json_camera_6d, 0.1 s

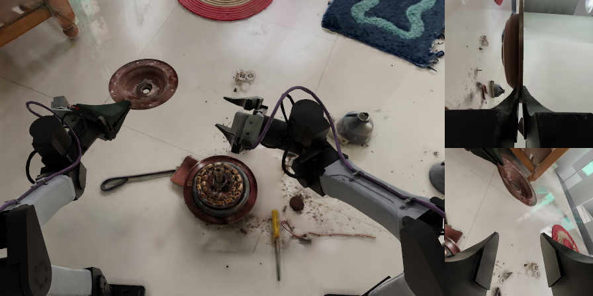R 4 -77 726, -92 -33 21, 27 -93 -26, 60. L -235 -103 788, 42 -76 50, 0 -55 -84, 4. Camera 850, -1 -47 -88
{"right": {"position": [0.004, -0.077, 0.726], "rotation": [-0.277, 0.180, -0.944, 0.269, -0.928, -0.256], "gripper": 0.060}, "left": {"position": [-0.235, -0.103, 0.788], "rotation": [-0.907, -0.350, 0.235, -0.005, -0.548, -0.836], "gripper": 0.004}}

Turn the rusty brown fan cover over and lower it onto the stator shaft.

{"right": {"position": [0.004, -0.078, 0.723], "rotation": [-0.275, 0.182, -0.944, 0.270, -0.928, -0.258], "gripper": 0.060}, "left": {"position": [-0.194, -0.107, 0.723], "rotation": [-0.786, -0.558, 0.264, -0.010, -0.416, -0.909], "gripper": 0.000}}
